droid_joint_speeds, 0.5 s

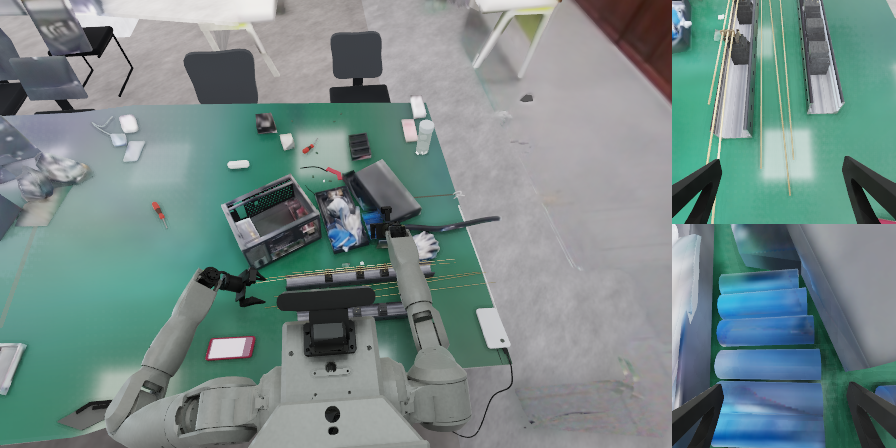R joints -24 -14 12 65 -22 -47 4, 766 -258 36, 64 16 -76, 10 -99 -13, 89. L joints -1 54 -14 -103 13 8 73, 451 249 155, -1 -77 -64, -100 2 -1, 89. Camera -99 -12 1382, 56 -3 -83, -8 -100 -2

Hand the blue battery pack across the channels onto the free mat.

[-0.05, 0.00, 0.11, -0.08, -0.08, 0.02, -0.08, 0.00, 0.00, 0.00, 0.00, 0.00, 0.00, 0.00, 0.00, 0.00]
